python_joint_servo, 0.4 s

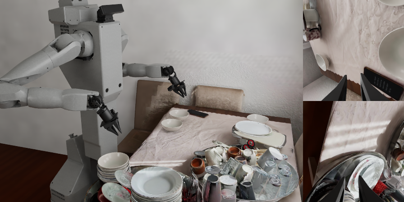R joints 26 -66 7 135 40 -9 51, 361 -244 207, 44 29 -85, 70 48 53, 20. L joints -41 29 34 -125 -48 -8 55, 360 494 201, 65 0 -76, -76 2 -65, 20. Camera 1336 -1410 935, -52 78 -34, 84 55 0
right.servo_j([0.459, -1.150, 0.124, 2.364, 0.702, -0.157, 0.884])
right.gripper.move(0.020)
left.servo_j([-0.713, 0.498, 0.593, -2.173, -0.838, -0.136, 0.957])
left.gripper.move(0.020)

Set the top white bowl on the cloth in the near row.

right.servo_j([0.744, -1.167, -0.173, 2.360, 0.621, -0.170, 0.833])
